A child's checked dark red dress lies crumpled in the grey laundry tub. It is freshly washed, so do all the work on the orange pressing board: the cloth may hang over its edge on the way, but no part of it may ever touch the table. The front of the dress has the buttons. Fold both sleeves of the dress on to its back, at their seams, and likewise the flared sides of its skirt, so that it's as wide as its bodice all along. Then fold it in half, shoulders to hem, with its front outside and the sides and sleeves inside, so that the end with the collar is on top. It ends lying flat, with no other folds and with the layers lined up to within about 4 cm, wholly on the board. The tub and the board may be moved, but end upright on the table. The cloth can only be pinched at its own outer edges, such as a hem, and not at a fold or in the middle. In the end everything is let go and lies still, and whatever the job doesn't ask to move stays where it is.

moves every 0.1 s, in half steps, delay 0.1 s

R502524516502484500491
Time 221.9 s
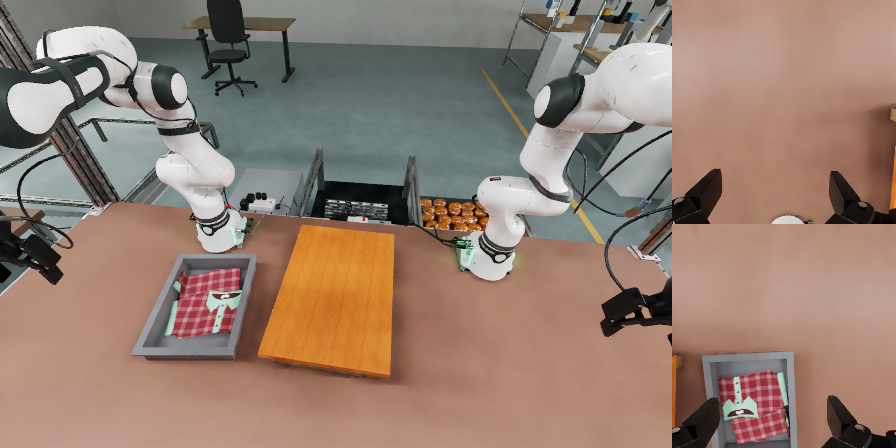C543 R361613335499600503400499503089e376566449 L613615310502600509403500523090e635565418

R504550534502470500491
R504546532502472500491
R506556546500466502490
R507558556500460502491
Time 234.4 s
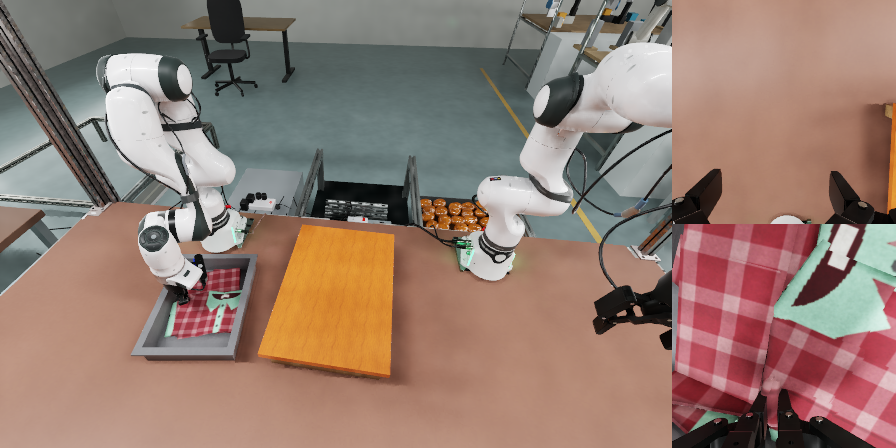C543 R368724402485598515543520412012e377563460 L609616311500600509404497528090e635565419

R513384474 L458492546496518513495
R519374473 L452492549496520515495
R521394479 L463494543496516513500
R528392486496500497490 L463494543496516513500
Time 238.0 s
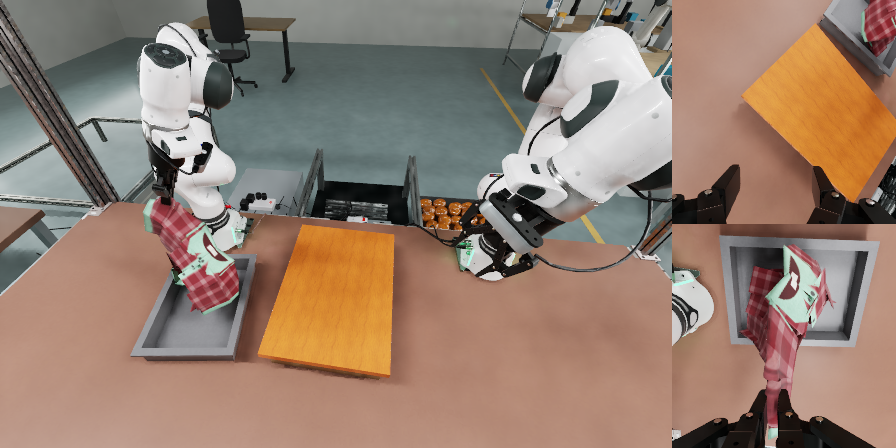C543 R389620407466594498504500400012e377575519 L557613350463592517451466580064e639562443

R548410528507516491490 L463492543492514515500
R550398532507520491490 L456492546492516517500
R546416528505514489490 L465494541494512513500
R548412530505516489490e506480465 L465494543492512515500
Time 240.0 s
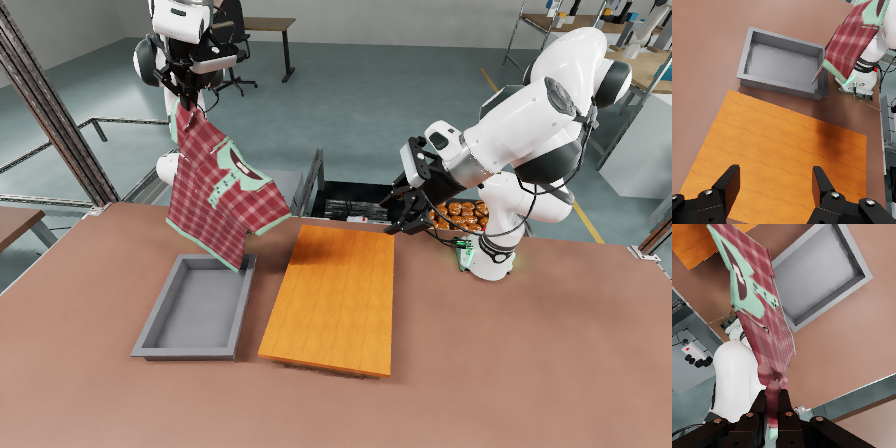C543 R416565419466592521439496421012e392563477 L520611378440578517497477597064e644563453

R514474530505498491490 L439488562485520524500
R513480537505496493490 L434488567483522524500
R514482543503494496490 L432488567483522524500
R514484547503494496490 L432488565483522524500
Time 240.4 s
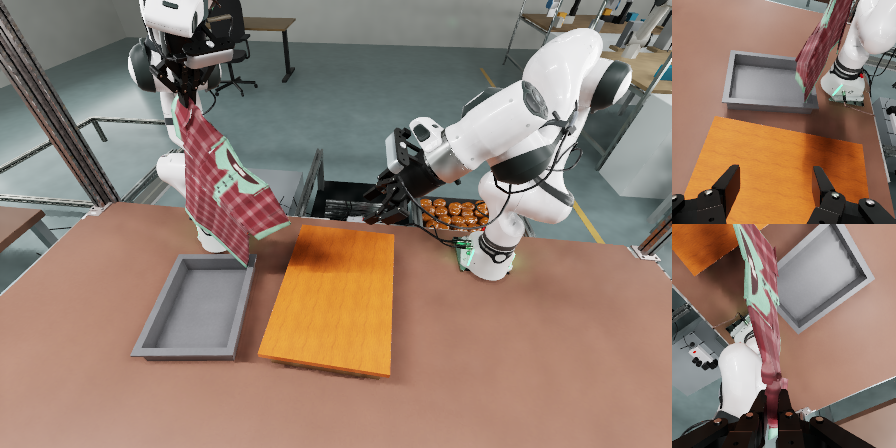C543 R417564418468592523438499421012e391563471 L510610386434573518510484598064e644563453

R511486537 L455492544488516520500
R505492526 L456494538490514517500
R502496514 L458494534490514517500
R501500508 L454494534490514517500
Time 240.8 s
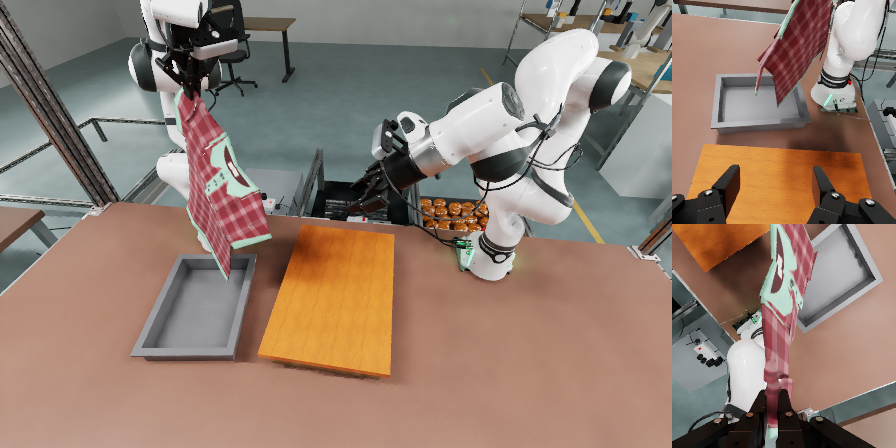C543 R418562422470592523440500420012e392563472 L503609393430568519519491598064e645563453

R498502502 L463496525494510513500
L464498521495510511500
R498504500 L468496518495508511500
R498504500 L466494517495508511500
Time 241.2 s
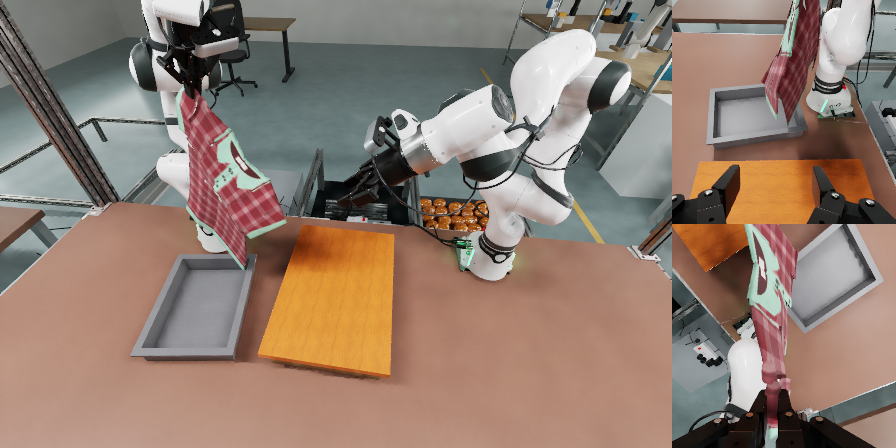C543 R418561423470593523440500420012e392563472 L499609396428566521524495597064e644563453

R498504500 L468494516495508511500
L470494516497508510500
L470494514497508510500
L472494514497506510500
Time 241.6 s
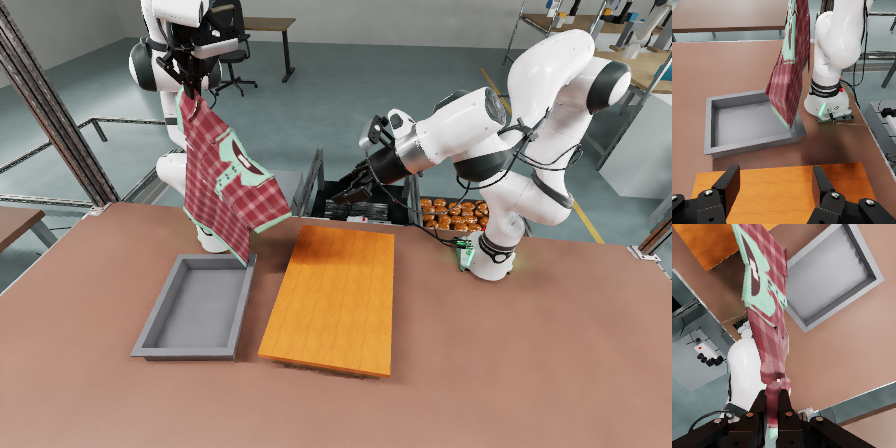C543 R418562423470592523440500420012e392563472 L496609399427564522527498596064e644563452

L471494512497506508500
L475492509499504508500
L479492507499504506500
L482492502499502506500
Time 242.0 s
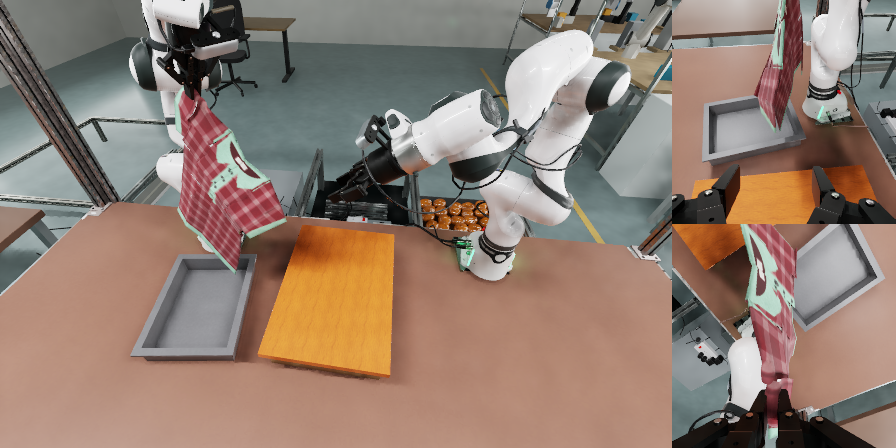C543 R418562423469592524440500420012e392563473 L495609400426563522528500596064e643563452

R501500496 L484490502
R501500496 L484490502
R501500496 L484492502
R501500496 L486494502
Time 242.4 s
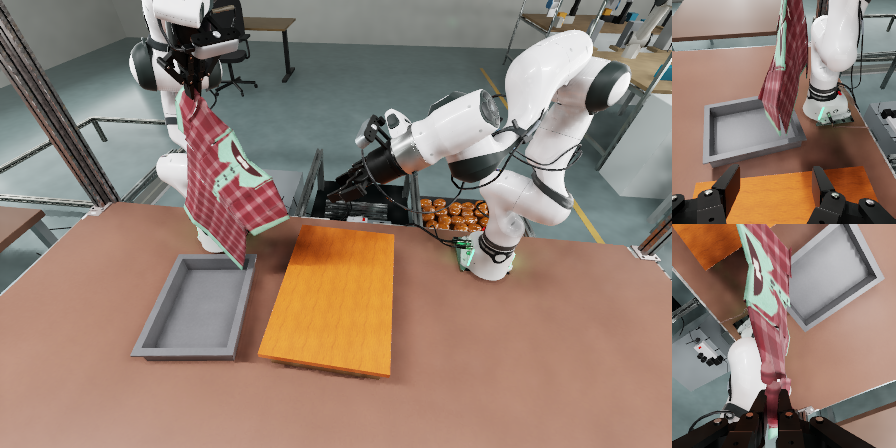C543 R418562423469592523440500420012e392563473 L494609400425563522529500596064e643563451

L490496499
L494496499
L496496499
hold
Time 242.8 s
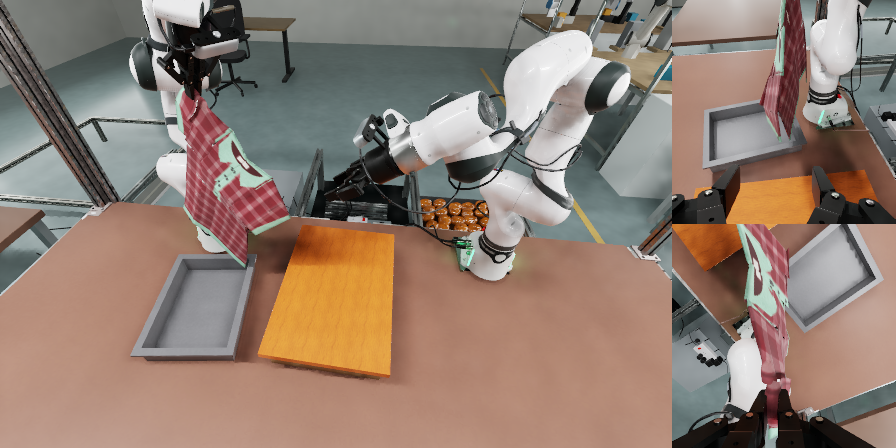C543 R418562423469592523440500420012e392563473 L493608400425562523529501596064e643563451

hold
hold
hold
hold
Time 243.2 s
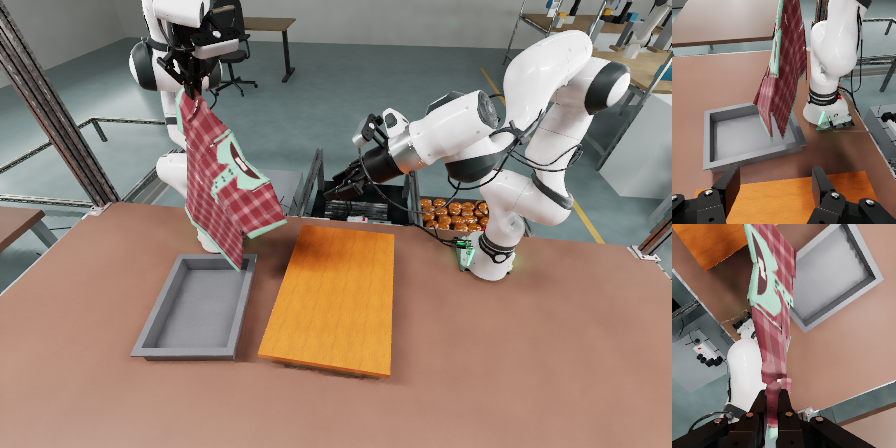C543 R418562423469592523440500420012e392563473 L492608400424562523529501596064e642563451

hold
hold
hold
hold
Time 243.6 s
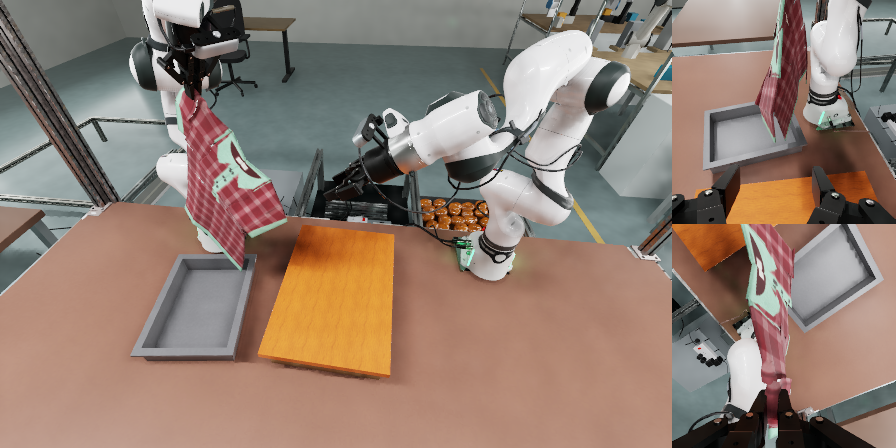C543 R418562423469592523440500420012e392563473 L492608400424562523529501596064e642563451

hold
hold
hold
hold
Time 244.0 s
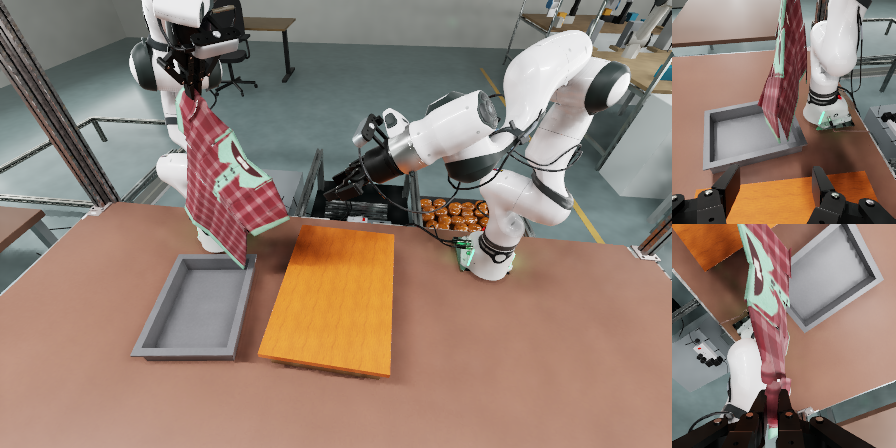C543 R418562423469592523440500420012e392563473 L492608400424562523529501596064e642563451

hold
hold
hold
hold
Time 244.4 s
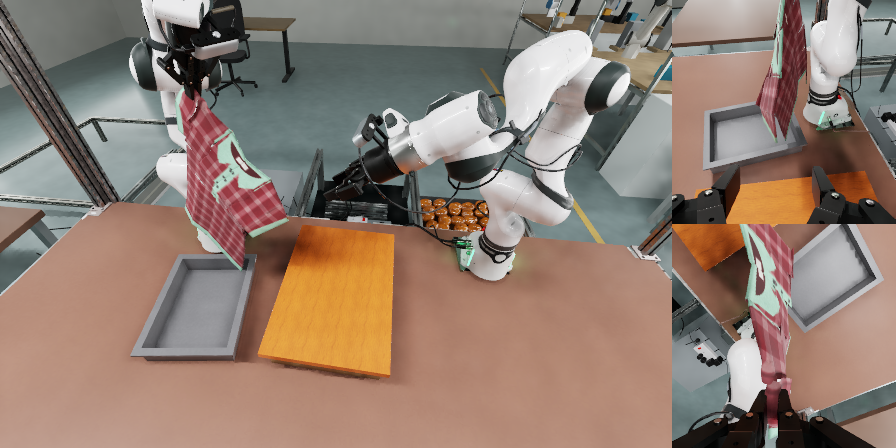C543 R418562423469592523440500420012e392563473 L492608400424562523529501596064e642563451

hold
hold
hold
hold
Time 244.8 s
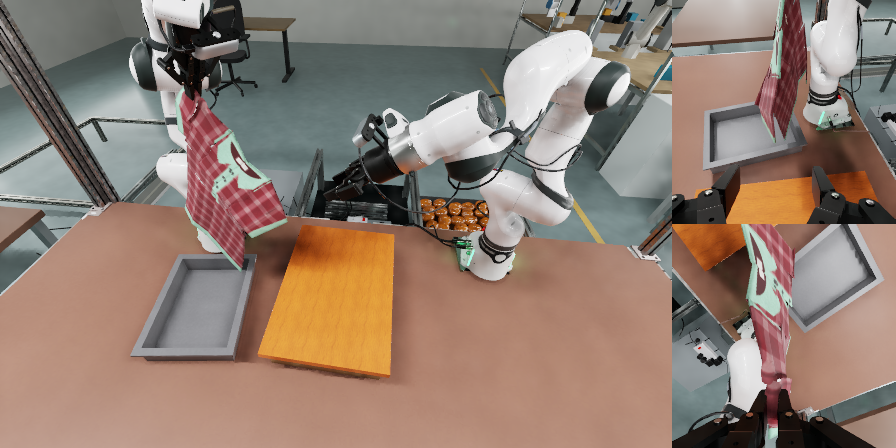C543 R418562423469592523440500420012e392563473 L492608400424562523529501596064e642563451

hold
hold
hold
hold
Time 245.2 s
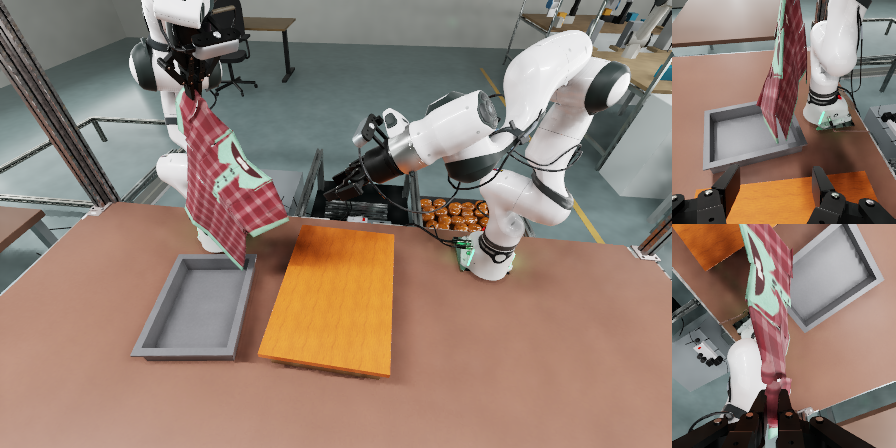C543 R418562423469592523440500420012e392563473 L492608400424562523529501596064e642563451

hold
hold
hold
hold
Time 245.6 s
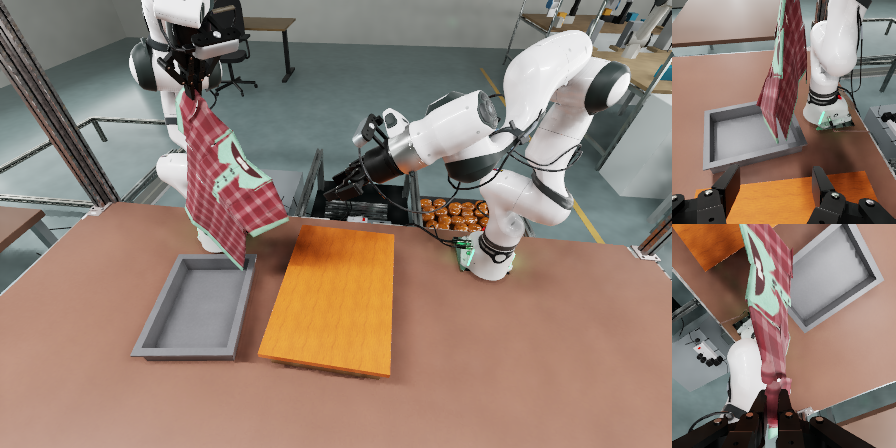C543 R418562423469592523440500420012e392563473 L492608400424562523529501596064e642563451

hold
hold
hold
hold
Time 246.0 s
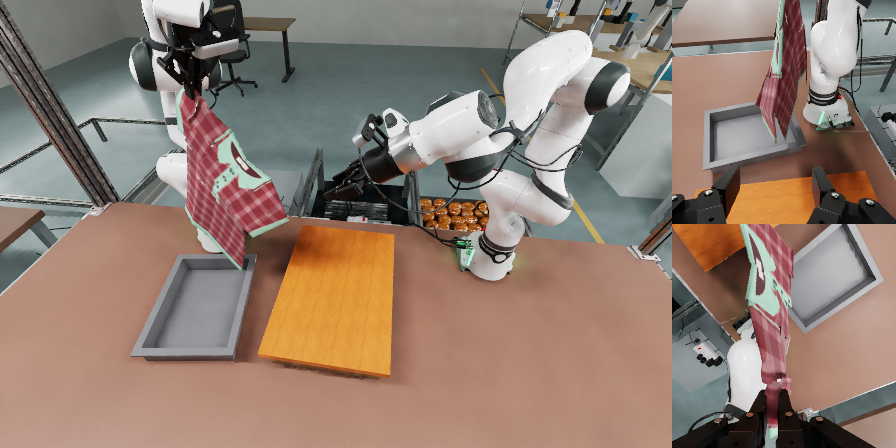C543 R418562422470592523440500420012e392563473 L492608400425562523529501596064e642563450

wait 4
L482522504505502507500
L462544505508502515500
L450562504507504519500
L435578498507504521500
L427584497507504521500
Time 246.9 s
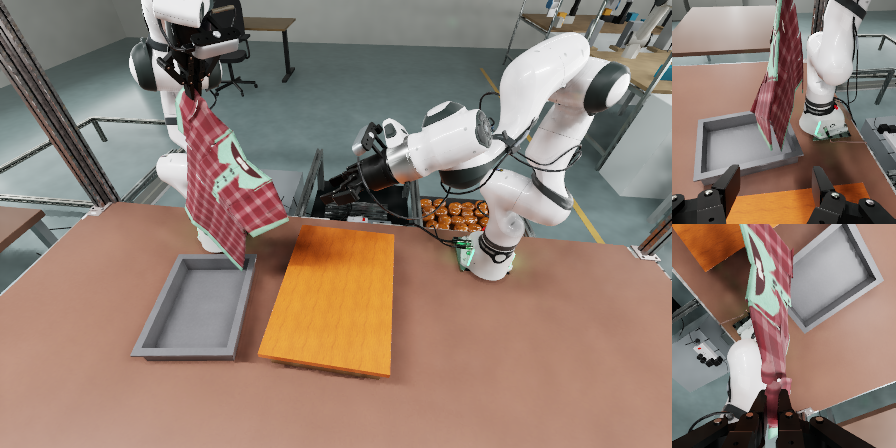C543 R418562422470592523440500420012e392563473 L488614403420553527530498595064e640563448

L427580493507504521500
L421576494507504519500
L417572497507504519500
L429552495504502516500
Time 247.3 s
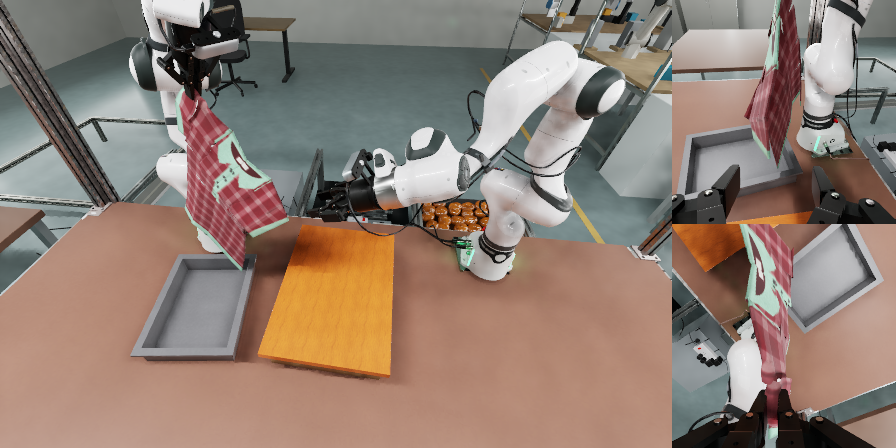C543 R418562422470592523440500420012e392563473 L480625404415543531533497594064e633562441

L425536498501500510495
L421522500499500506495
L434510501497500504495
L434508502
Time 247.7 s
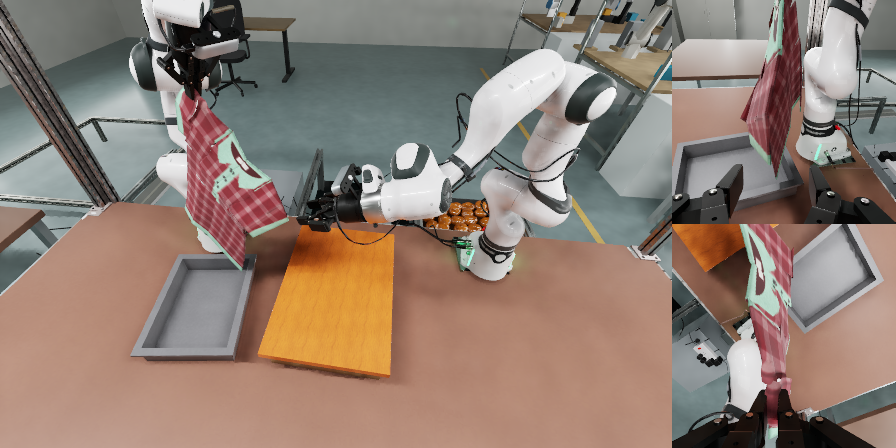C543 R418562422470592523440500420012e392563473 L472630406414540533534496594059e626563436

L438510502
L438510502
L446510501
L449510498498498502495
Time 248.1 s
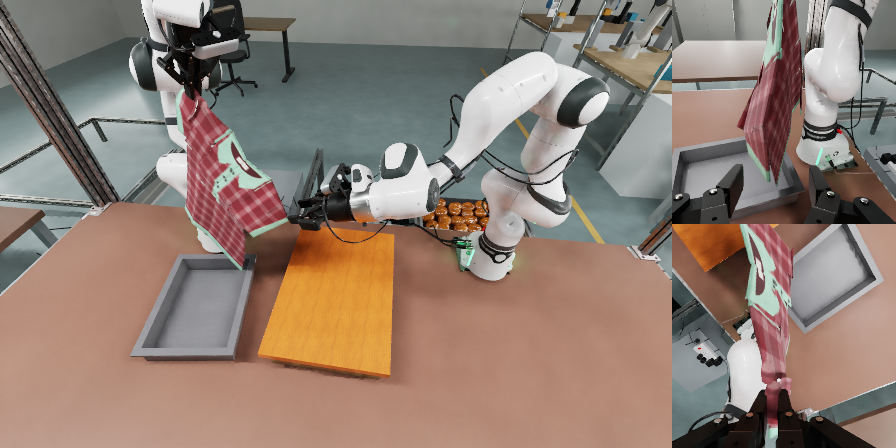C543 R418562422470592523440500420012e392563473 L467631407414540533534497594059e622564434

L453510498498498502495
L455508498498498502495
L455508498
L455508498
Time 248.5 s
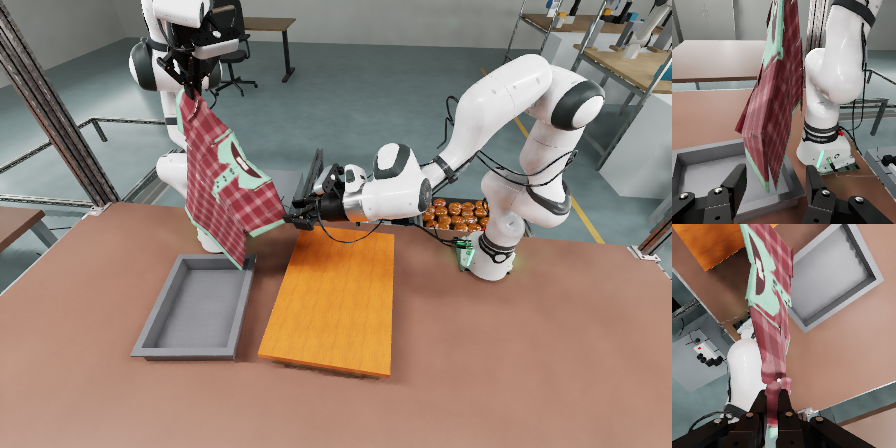C543 R418562423469592523440500420012e392563473 L464632408414539533534496594054e620565433

L457508497
L463508497
L469506494
L473504491
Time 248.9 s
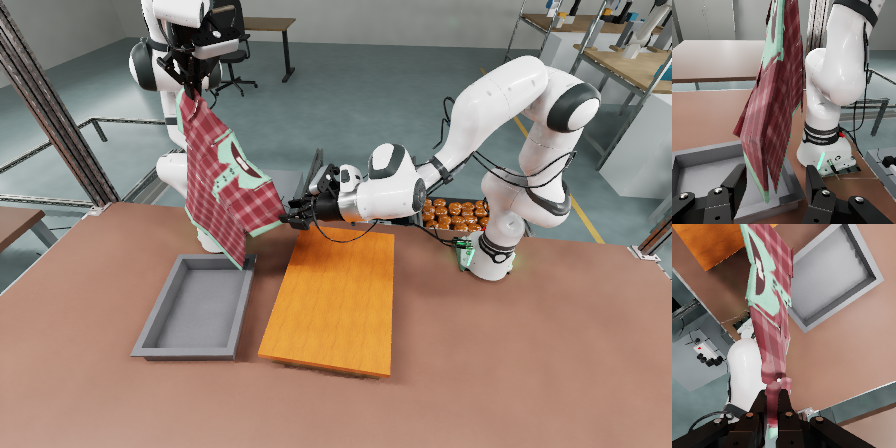C543 R418562423469592523440500420012e392563473 L462633409414539533534496594054e618565432

L475504491
L477504493
L477504493
L479504495
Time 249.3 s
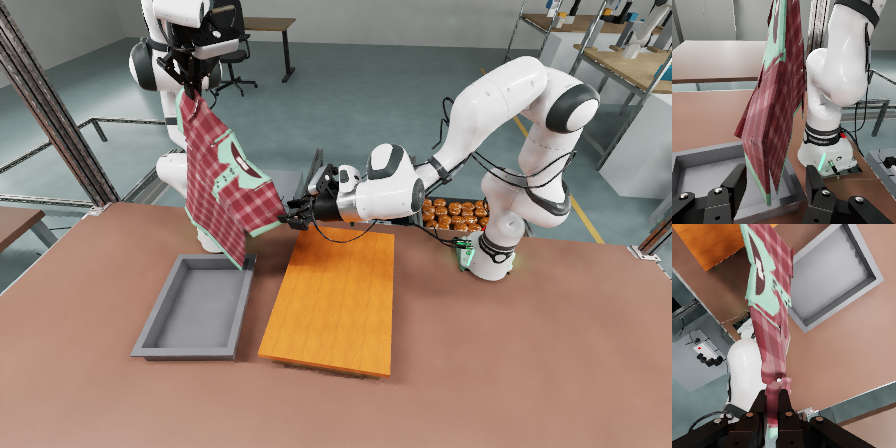C543 R418562423469592523440500420012e392563473 L461633409414539532533497594054e617566431

L483504496
L490502497
L498500498498500500460
L502498500500500500460
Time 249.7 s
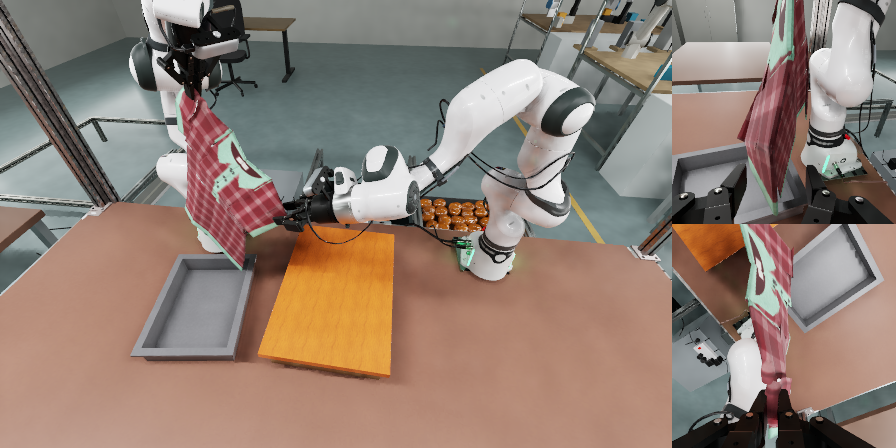C543 R418562423469592523440500420012e392563473 L458633408413539532533497594053e615566430

L504496501500500500460
L504496501500500500465
L506498501500500500482
L506498501500500500487
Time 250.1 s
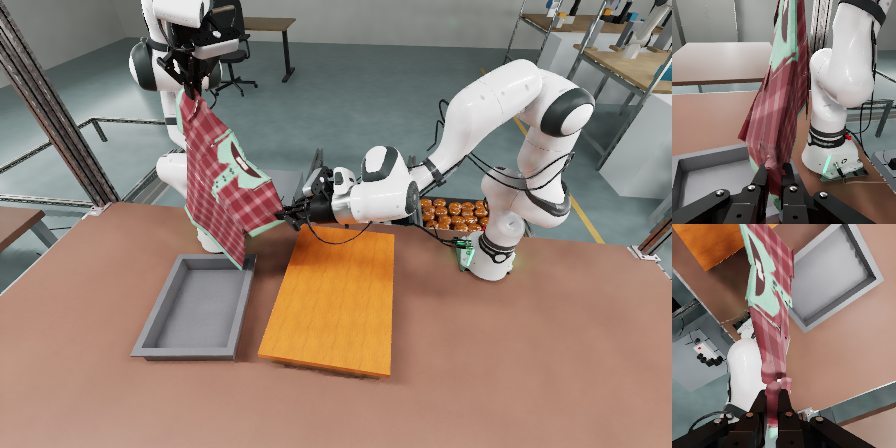C543 R418562423469592523440500420012e392563473 L458633408413539532533498594013e615567430

L506498501500500500487
L506498501500500500487
L506498501
L506498501
L506498501
L506498501
L506498501
L506498501
L506498501
L506500501
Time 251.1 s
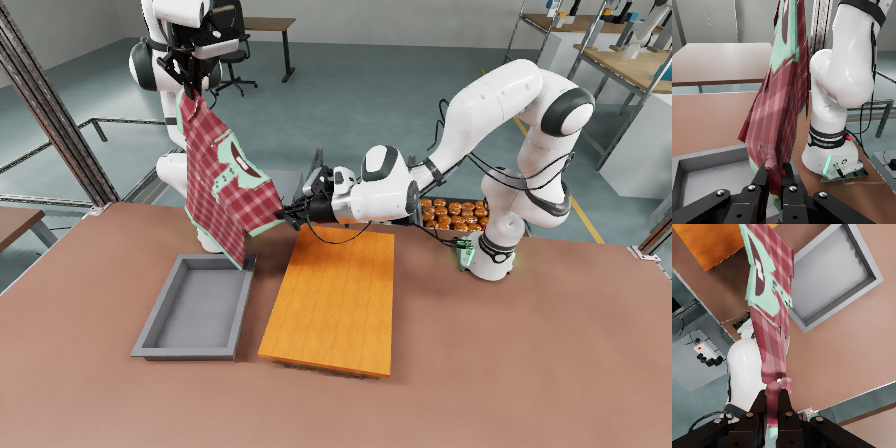C543 R418562423469592523440500420012e392563473 L458633408413539531533498594013e615566430

L504502501
hold
hold
hold
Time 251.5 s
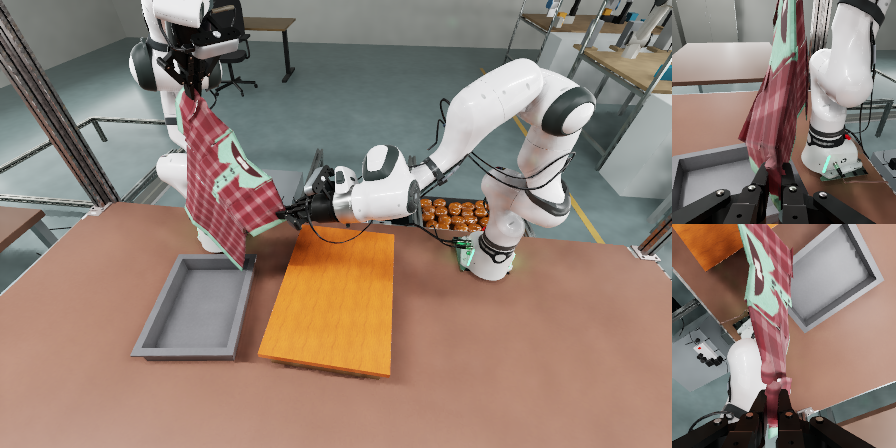C543 R418562423469592523440500420012e392563473 L459633408413539531533498594013e616566431

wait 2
R504496499498496496490 L518476500497498492490
R508492499497490490490 L536452499496496484490
R512488496494486487490 L552432499493494475490
R512490496494488487490 L548440500495494478490
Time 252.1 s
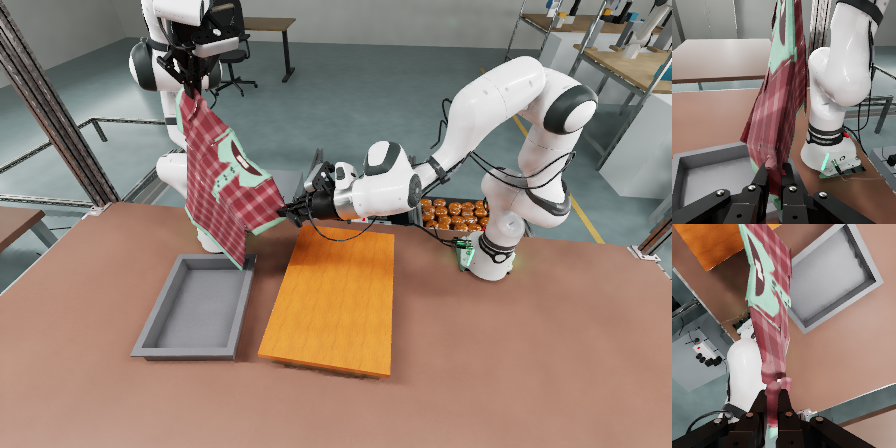C543 R418561423470593522443501418012e392563473 L461628409416544531533498594013e619565433

R518490496494488485490 L554440497493494479490
R522490495491486481490 L558446497493494475490
R526490497491482479490 L564442496494494471490
R522492499492486483490 L550454496497494476490
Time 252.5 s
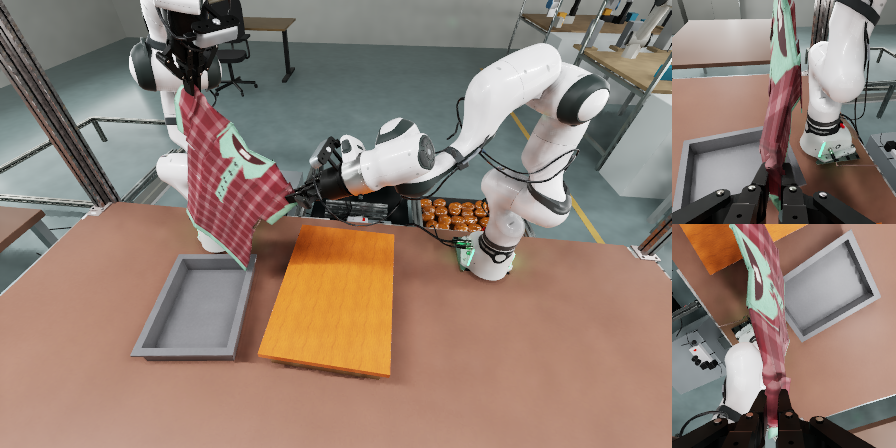C543 R419559421475595518448502415012e391563473 L468618409420554527530498595013e627563438

R522490501492486483490 L552450493495494476490
R525490503491484481490 L554448493493494475490
R526488501491482479490 L560440492492492471490
R522492501494486483490 L543448492495492478490
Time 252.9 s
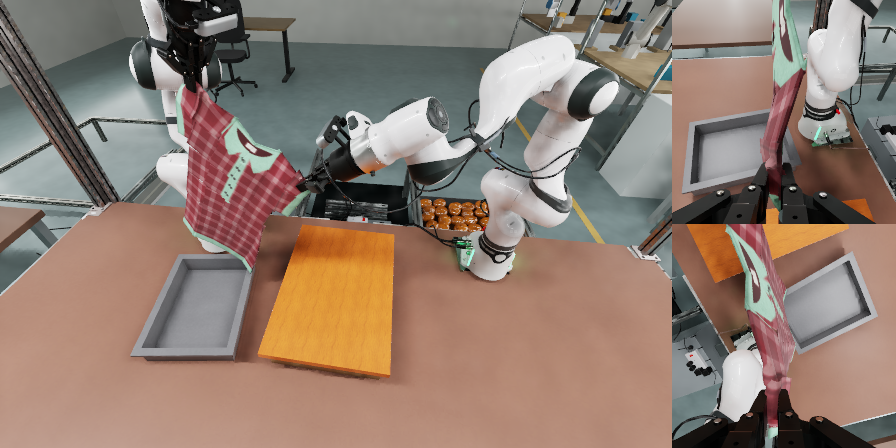C543 R421557421480597513455503411012e391563474 L477610410426563524528497596013e633562443

R522492501492486483490 L543440492495492478490
R526490501491484481490 L543440490493492475490
R528488500491482479490 L549430490492492471490
R523492503494486483490 L535440487493492479490
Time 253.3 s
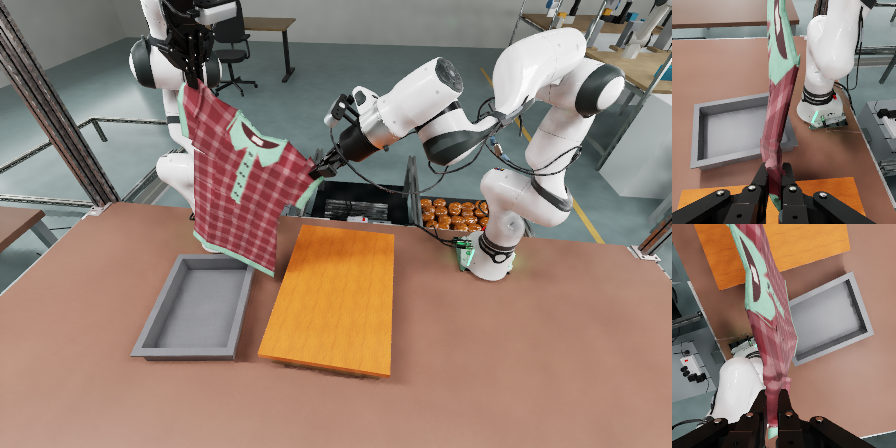C543 R423556421485598509461503408012e390563476 L485601410433571520526497596013e637562447

R525492505494486483490 L534436485493492479490
R527492505493486481490 L538438485491490475490
R531492506491484479490 L546430484490490471490
R525494507494486483490 L532440482491490477490
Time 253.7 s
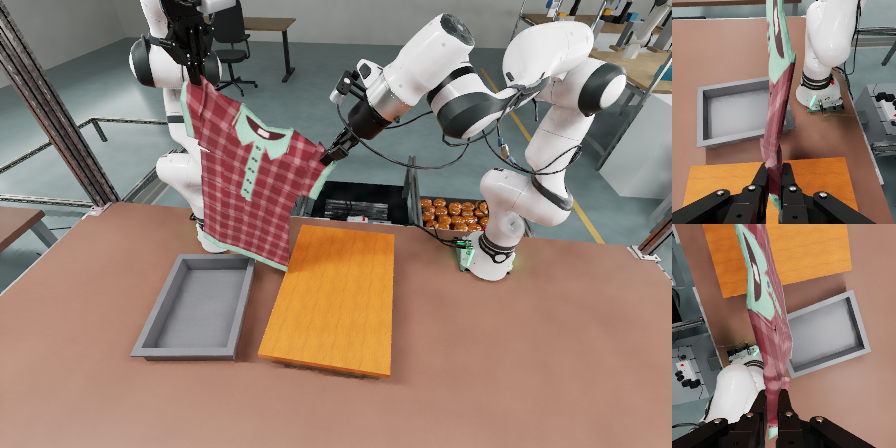C543 R425554420491599506468503405012e390563477 L492592411441579517525497597013e639562448

R528498511492486483490 L536436481491490477490
R532500512491484481490 L540436483491488475490
R534502514493484479490 L544434482490488471490
R537504521493484479490 L549428488488488471490
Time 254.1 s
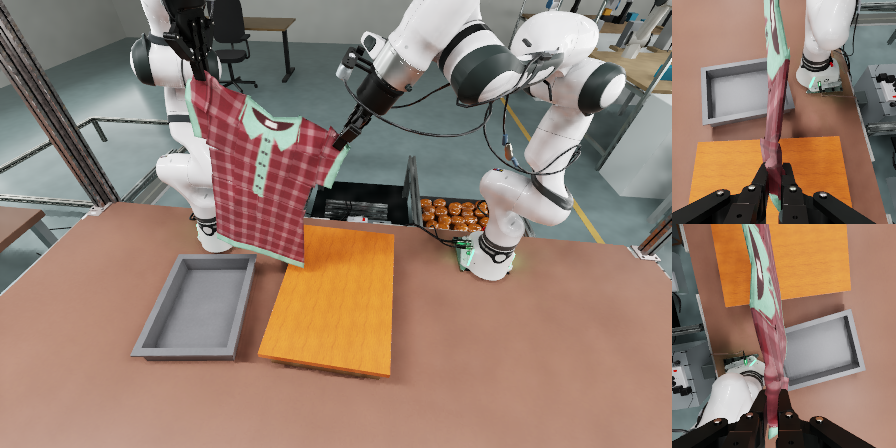C543 R428552421498600502476502403012e389563480 L500583413450586513522498597013e638563448

R540506525493484477490 L549428490488488471490
R535508524493486481490 L532442486491488475490
R540512531493492481490 L531450492493490481490
R547514536495496480490 L534456498496490484490
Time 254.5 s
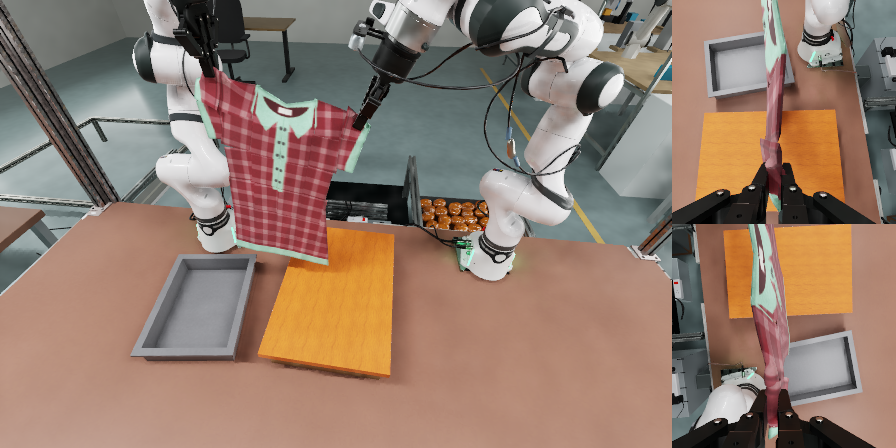C543 R432552424505600499483500402012e388563486 L510574416461592508520500598013e638563449

R556518545497498480490 L541466507496492484490
R561522553497500480490 L548472516496492484490
R566526560497502480490 L554478525494490485490
R569530568499506478490 L560480531492490485490
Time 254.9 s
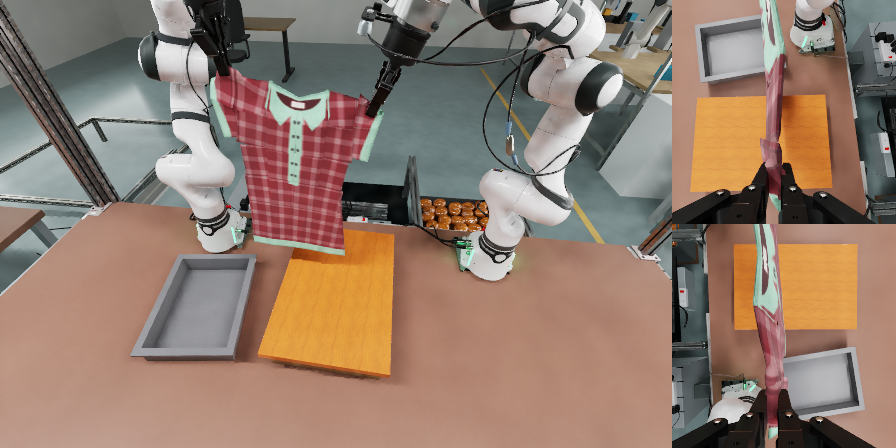C543 R440553430511599498486499401012e388565493 L518570423468594509521498598013e638563449

R572532571499506478490 L565482534492490487490
R572534573499508478490 L567482536490490487490
R570534574499508478490 L565484538490490487490
R570536576499508478490 L562488540490490487490
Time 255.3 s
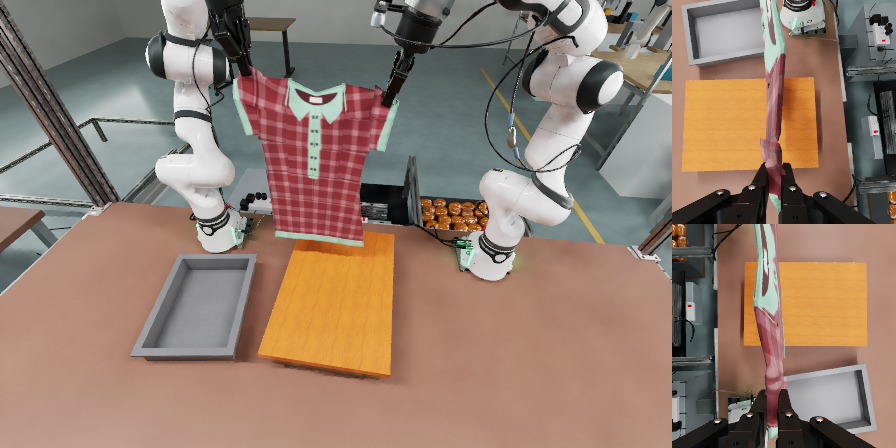C543 R449556439517599497486499401012e388568503 L528568432474596508521498598013e641563453

R567536578499506478490 L556494543492490487490
R563536581499506478490 L552498544492490487490
R557536583499506480490 L546504544493490491490
R553536584502508484490 L542508547493490495490
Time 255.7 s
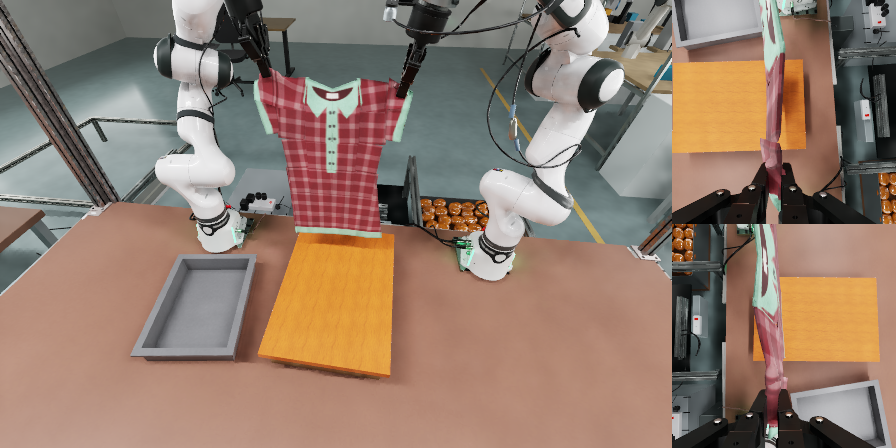C543 R457560450522597495487498401012e388572513 L537568442481598506521498598013e645564457

R549538586502508486490 L539514553494490499490
R548536589502508486490 L538522560496490501490
R544536591502506486490 L537528566498490500490
R540536594502506488490e468542563 L533532568498490500490
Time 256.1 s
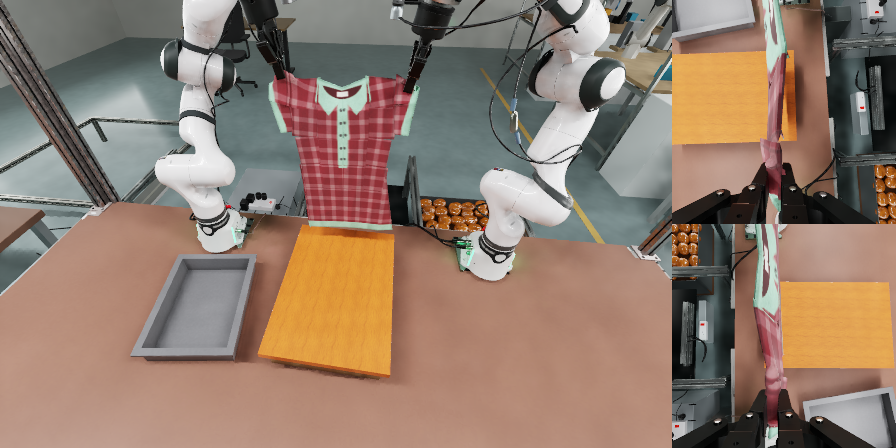C543 R464565462522597495486498401012e387577521 L543570454482598504521499598013e651566462

R536534590502506488490e465542557 L527534565498490502490
R533530582504506485490 L519530556498490502490
R529524571504506485490 L512526543499490504490
R520516548504506485490 L503516522499490504490
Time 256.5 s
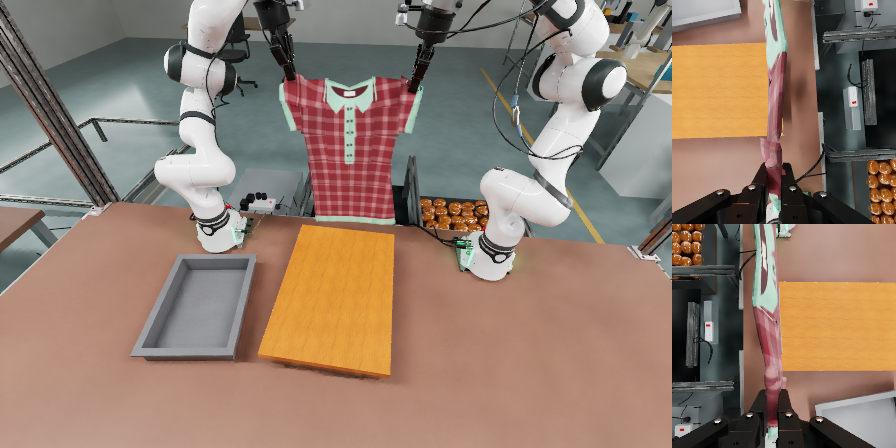C543 R468570474522597494486497401012e386581526 L549574465484599504521500598013e656569467

R517512540504506485490 L498512514501490506490
R517510536506504485490 L496508513501490506490
R519510536506504487490 L496506513501490506490
R517508534506504487490 L496506513501490504490
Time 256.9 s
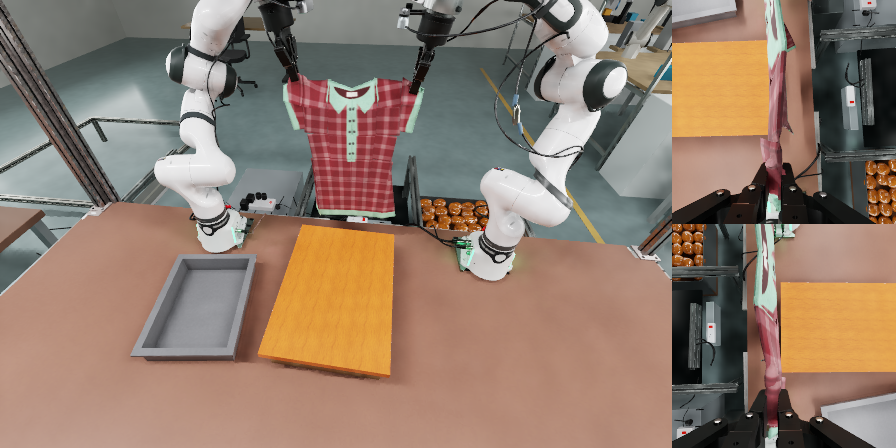C543 R469572478522597493486497401012e385583529 L550576469483599503520500598013e659570469

R517508534506504487490 L495504511501492504490
R515506534506504485490 L495504509501492504490
R515506534506506485490 L495502509501492506490
R512506533504506485490 L495502509501492506490
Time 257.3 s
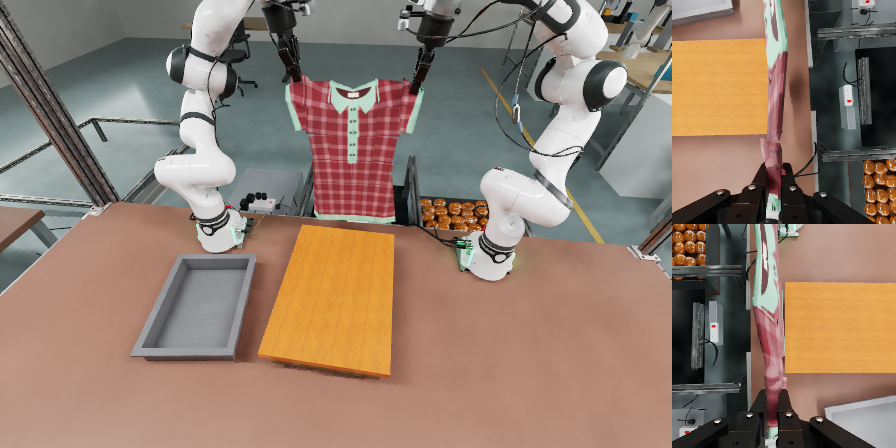C543 R470573481522597494486497401012e385584530 L551578472484599504520500598013e660571470

R512504529504506485490 L494500503499492506490
R511504523504504487490 L492498499499490506490
R510502519506504487490 L489498493499490504490
R510500515506504487490 L489496491501492504490
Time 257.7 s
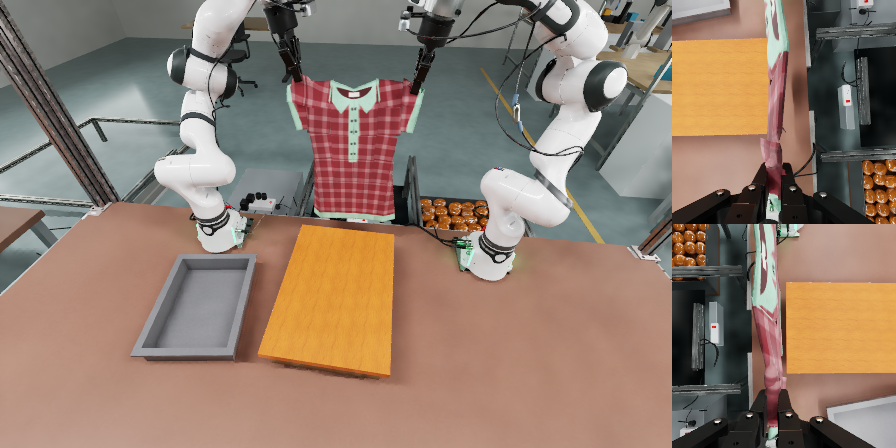C543 R471574483522597493486496401012e384585531 L552578474483599503520500598013e661572471

R510498515506504485490 L489496489501492504490
R510498515506504485490 L489494489501492504490
R504498514504504487490 L491496491501494504490
R497498508503504492490 L493496491
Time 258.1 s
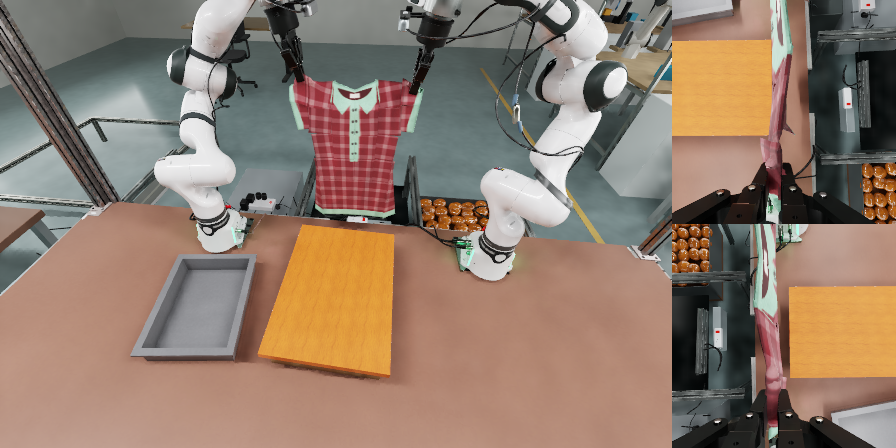C543 R472574484526596495484499401012e383586532 L550578474482598503518500598013e661572471

R497500504 L497496492
L499498494
L501498496
hold
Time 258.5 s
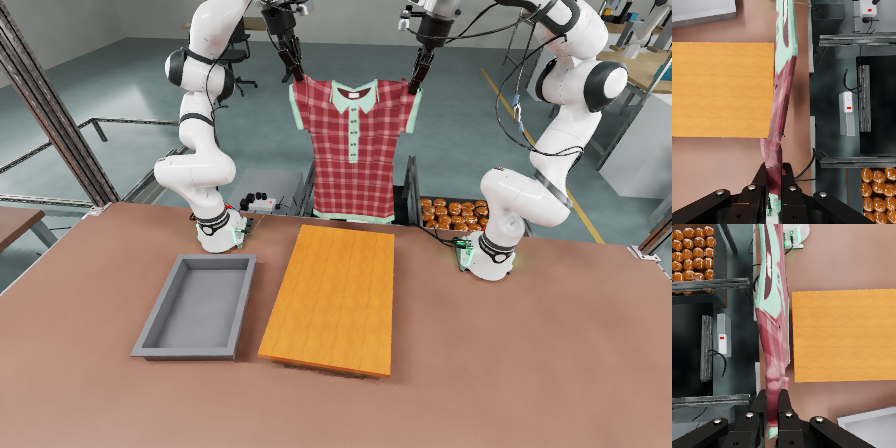C543 R471574485528596495483500401012e382587533 L550578473481598503517500599013e661572471

hold
hold
hold
hold
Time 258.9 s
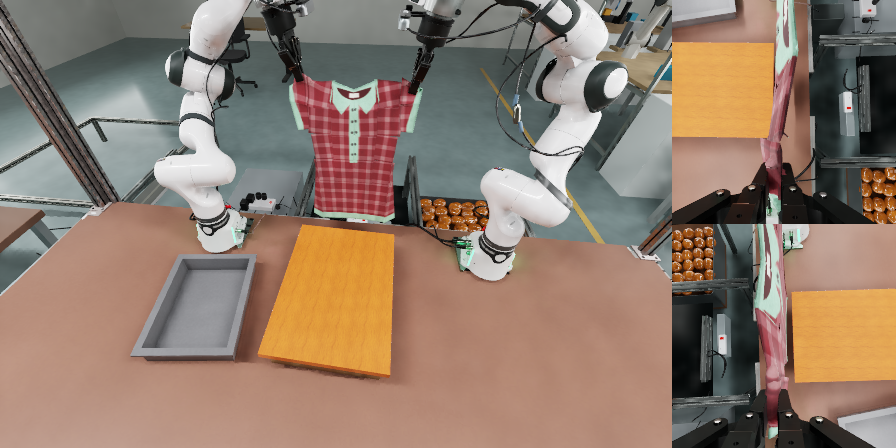C543 R471574485528596495483500401012e382587533 L550578473481598503517500599013e661572471

hold
hold
hold
hold
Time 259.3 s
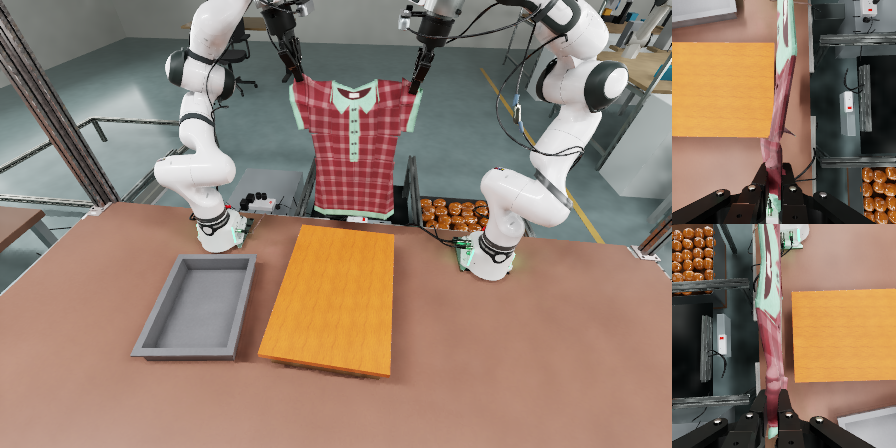C543 R471574484528596495483500401012e382587533 L550578473481598503517500599013e662572471

R502496500
R500496500
R500494502
R500496502
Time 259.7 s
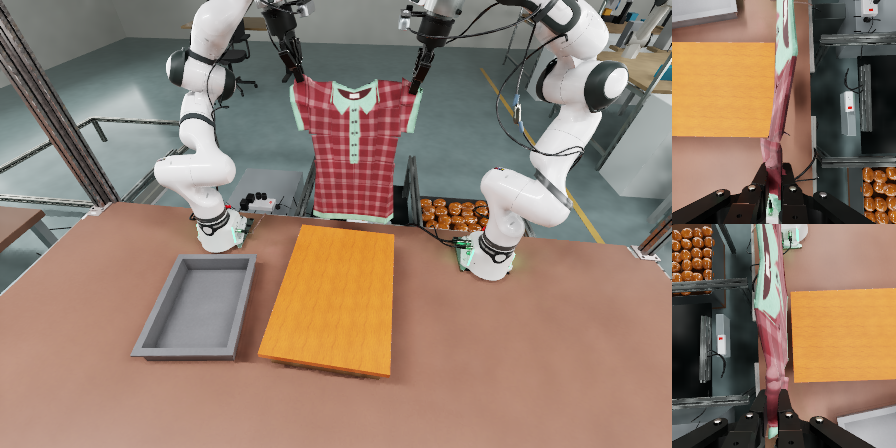C543 R472574484528596495483500402012e382587533 L550578472481598503517500599013e662572471

hold
hold
hold
hold
